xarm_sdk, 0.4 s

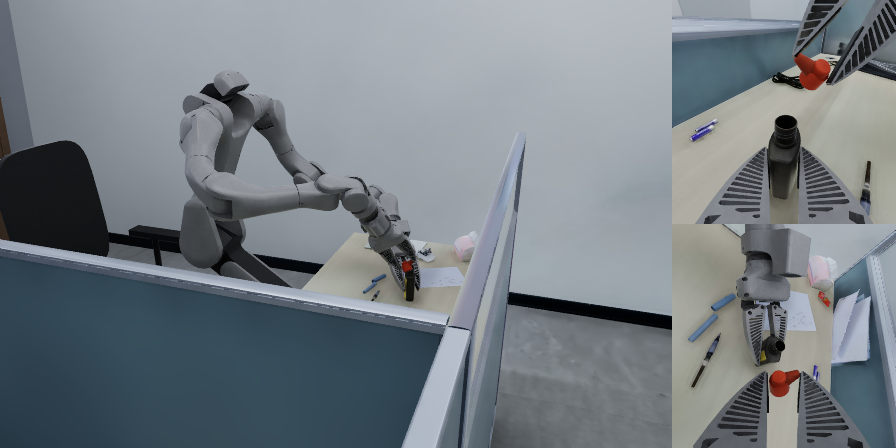R 607 -65 154, 32 54 -77, 84 20 50, 41. L 611 -3 46, 45 -73 -51, -84 -54 3, 39. Camera 972 -1663 869, -32 88 -34, 94 35 0
right.set_servo_cartesian([607.4, -64.5, 153.5, 147.4, -23.2, 117.6])
right.set_gripper_position(290)
left.set_servo_cartesian([611.1, -3.0, 45.7, 176.4, -59.2, -53.9])
left.set_gripper_position(276)

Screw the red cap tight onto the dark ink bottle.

right.set_servo_cartesian([615.1, -17.4, 151.4, 168.1, -45.0, 94.0])
right.set_gripper_position(0)
left.set_servo_cartesian([613.0, -1.2, 45.5, 176.0, -59.3, -53.2])
left.set_gripper_position(0)
